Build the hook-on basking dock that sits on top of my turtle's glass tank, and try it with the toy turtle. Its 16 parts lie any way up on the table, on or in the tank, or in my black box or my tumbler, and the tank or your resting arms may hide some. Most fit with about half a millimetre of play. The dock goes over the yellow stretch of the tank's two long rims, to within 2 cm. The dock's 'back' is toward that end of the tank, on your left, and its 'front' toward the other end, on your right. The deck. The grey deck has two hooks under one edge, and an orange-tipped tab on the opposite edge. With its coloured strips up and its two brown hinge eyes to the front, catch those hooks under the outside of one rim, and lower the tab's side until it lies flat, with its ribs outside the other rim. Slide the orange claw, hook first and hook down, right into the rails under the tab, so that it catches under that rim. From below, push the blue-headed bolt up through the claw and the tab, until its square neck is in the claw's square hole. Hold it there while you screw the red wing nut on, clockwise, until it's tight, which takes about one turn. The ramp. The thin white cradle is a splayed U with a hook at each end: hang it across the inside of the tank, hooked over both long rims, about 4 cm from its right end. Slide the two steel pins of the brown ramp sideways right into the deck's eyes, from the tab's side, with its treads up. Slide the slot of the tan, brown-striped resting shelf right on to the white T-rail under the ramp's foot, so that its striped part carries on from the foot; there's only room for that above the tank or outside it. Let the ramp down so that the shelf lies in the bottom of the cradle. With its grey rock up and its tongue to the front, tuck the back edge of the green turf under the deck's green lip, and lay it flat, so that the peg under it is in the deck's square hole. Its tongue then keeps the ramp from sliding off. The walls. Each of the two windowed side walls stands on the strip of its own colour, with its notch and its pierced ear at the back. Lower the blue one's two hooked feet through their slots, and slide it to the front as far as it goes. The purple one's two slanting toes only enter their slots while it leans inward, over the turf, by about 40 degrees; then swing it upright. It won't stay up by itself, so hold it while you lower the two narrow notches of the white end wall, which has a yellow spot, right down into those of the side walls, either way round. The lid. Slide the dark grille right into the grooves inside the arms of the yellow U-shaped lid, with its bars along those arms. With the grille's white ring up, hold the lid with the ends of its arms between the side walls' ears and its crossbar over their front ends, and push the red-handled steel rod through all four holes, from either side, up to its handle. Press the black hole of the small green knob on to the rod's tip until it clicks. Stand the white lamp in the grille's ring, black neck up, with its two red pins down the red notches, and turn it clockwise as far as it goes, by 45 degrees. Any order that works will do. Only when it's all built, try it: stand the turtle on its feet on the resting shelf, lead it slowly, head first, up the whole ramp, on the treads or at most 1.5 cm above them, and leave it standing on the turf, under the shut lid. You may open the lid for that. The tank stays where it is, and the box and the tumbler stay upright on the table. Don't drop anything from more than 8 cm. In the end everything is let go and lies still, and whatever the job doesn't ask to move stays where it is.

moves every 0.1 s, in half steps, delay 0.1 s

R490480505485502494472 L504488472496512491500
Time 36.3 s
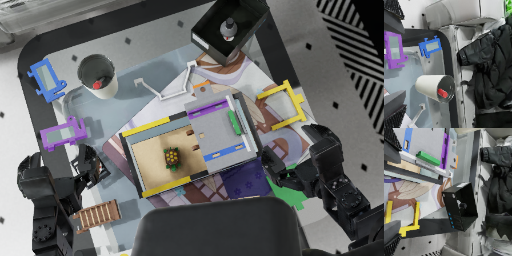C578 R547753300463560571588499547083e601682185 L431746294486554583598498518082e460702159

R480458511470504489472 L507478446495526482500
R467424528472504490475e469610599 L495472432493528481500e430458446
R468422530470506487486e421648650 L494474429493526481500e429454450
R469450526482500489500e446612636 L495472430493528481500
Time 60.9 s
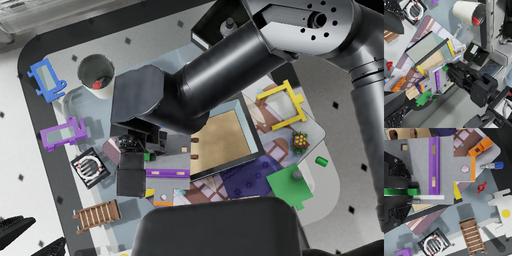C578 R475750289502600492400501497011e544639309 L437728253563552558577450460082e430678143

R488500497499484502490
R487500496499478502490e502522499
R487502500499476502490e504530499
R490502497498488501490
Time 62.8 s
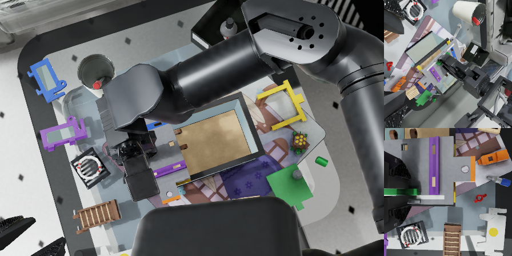C578 R470757287501600493406499467011e544651307 L437728253563552558577450460082e430678143

R503516490
R501506490
R503502490
R503500488e513524498
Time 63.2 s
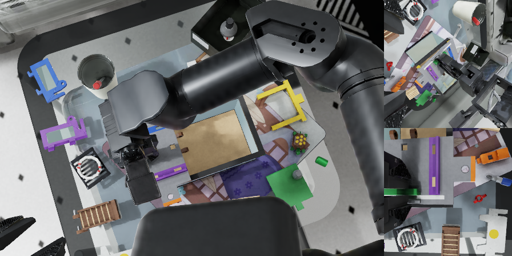C578 R471759286501600492405499468011e545656307 L437728253563552558577450460082e430678143

R506500487e516530496
R503506484504500501490
R498508491511500505490
R500510492511498505490
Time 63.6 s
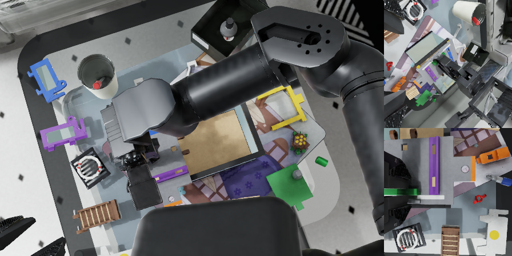C578 R471759285500600497405499468011e547660306 L437728253563552558577450460082e430678143

R501512496508498502490e510524495
R501508498e508522494
R501504498
hold
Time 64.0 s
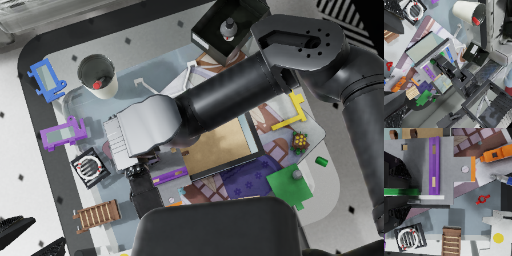C578 R471761284499600500406499467011e548662305 L437728253563552558577450460082e430678143

hold
R502502499500500500515
R502502499500500500515
R502500499500500500513
R498500499502500501506
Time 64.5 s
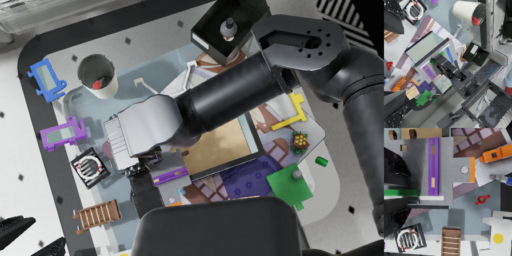C578 R472761284499600500405499467023e548662305 L437728253563552558577450460082e430678143

hold
hold
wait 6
R499488502
R499476502498500501500
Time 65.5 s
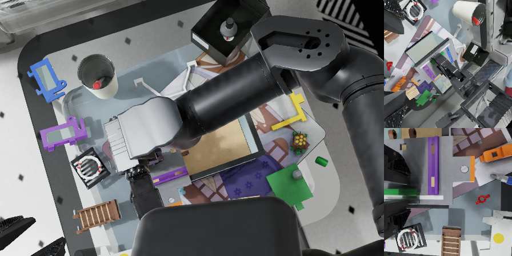C578 R472761284499600501406499467025e548662306 L437728253563552558577450460082e430678143

R499450502
R501432504
R518454480496496499522e527502506
R539484459493494496522e535522500
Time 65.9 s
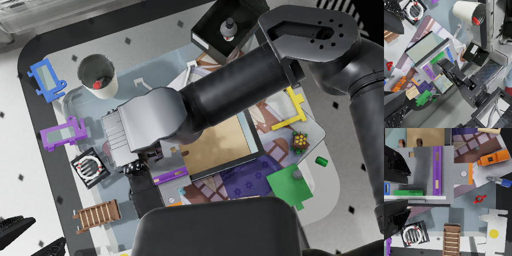C578 R473750284499600500406499467029e552659307 L437728253563552558577450460082e430678143

R553502440487492494516
R532498461492494498506
R535500465493496496500
R547500453491494495500
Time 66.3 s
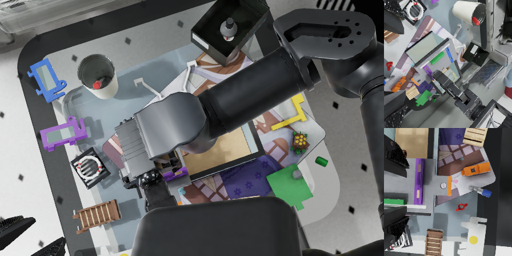C578 R481750275502600494407500463045e557662308 L437728253563552558577450460082e430678143

R556502445489492495500
R536500463493496496500e522518496
R535508465493496496500e521522494
R543512454489494495500
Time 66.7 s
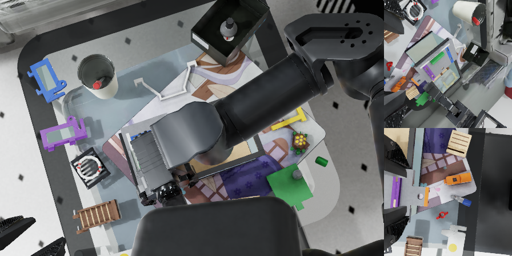C578 R490751267506599489409501459045e562664307 L437728253563552558577450460082e430678143

R553516447488490492500
R535510465491494495500
R529526471491496495500
R530544469489494495500
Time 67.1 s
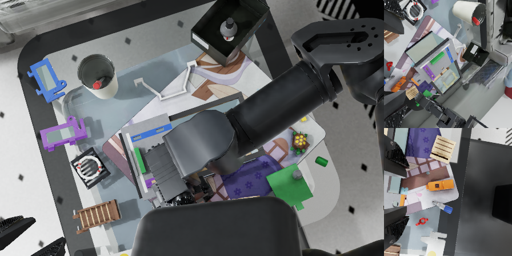C578 R497754259510598483411501454045e565667306 L437728253563552558577450460082e430678143

R539558466488492492500
R525538480493496496500
R520542483493496496500e506526487
R520556481490494497500
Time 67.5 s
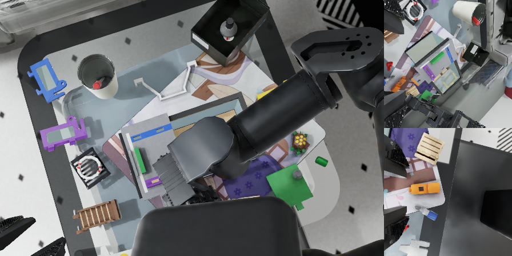C578 R503763254514596477414501450045e565671304 L437728253563552558577450460082e430678143

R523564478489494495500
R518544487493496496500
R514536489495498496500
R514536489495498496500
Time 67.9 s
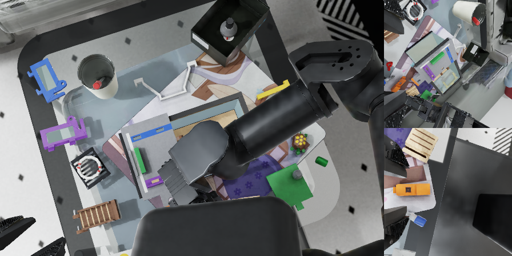C578 R507773250517594472415500447045e565676302 L437728253563552558577450460082e430678143

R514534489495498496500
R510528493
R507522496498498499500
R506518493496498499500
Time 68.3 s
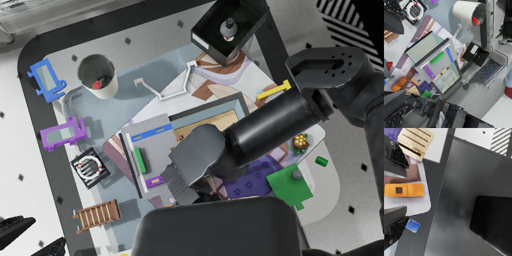C578 R509778248519593470416499445045e564679300 L437728253563552558577450460082e430678143

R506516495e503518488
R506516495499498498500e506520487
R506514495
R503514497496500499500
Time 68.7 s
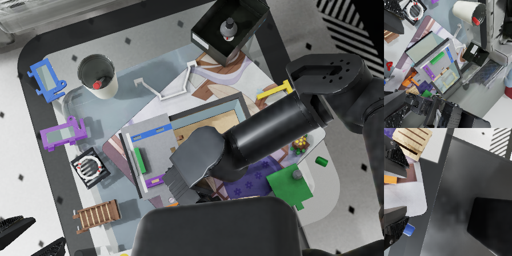C578 R510781247521593469417500444045e564681299 L437728253563552558577450460082e430678143

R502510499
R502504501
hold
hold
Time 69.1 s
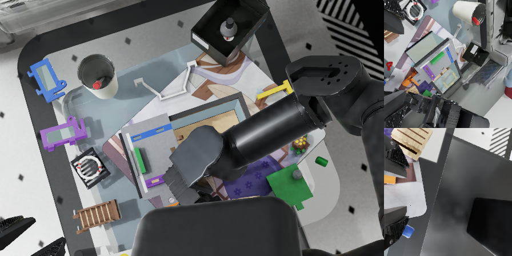C578 R510782247521592468417499444045e565681298 L437728253563552558577450460082e430678143

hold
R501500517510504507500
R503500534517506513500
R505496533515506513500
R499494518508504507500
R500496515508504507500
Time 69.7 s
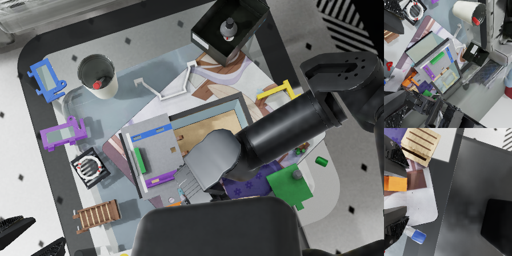C578 R511782253513596477415499447045e570680299 L437728253563552558577450460082e430678143

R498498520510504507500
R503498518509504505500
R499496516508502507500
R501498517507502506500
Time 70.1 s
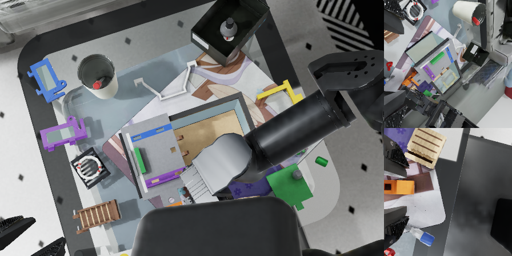C578 R510782256508598483414498449045e574679299 L437728253563552558577450460082e430678143

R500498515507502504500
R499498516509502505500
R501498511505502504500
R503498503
